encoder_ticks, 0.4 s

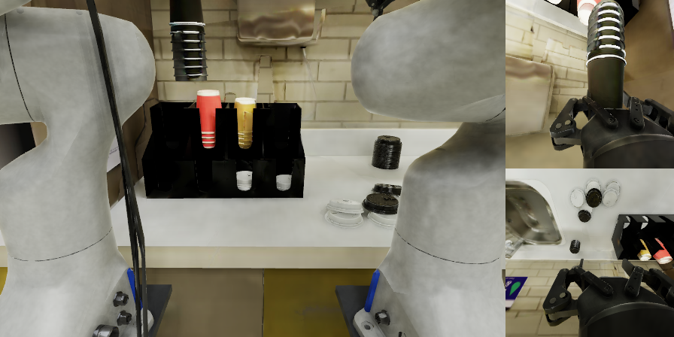R joints -4 -63 -7 -160 -3 127 -10, 354 -284 396, 50 2 -87, -2 100 0, 88. L joints 29 -45 -37 -147 17 162 -53, 523 174 487, 80 36 -49, -43 90 -3, 70. Camera -324 -5 340, 94 1 -34, 1 -100 0
2007,1336,1963,230,2018,3497,1935,88,2376,1531,1630,377,2245,3890,1447,70

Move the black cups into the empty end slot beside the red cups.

2007,1336,1963,230,2018,3497,1935,88,2494,1559,1575,380,2263,3927,1415,29
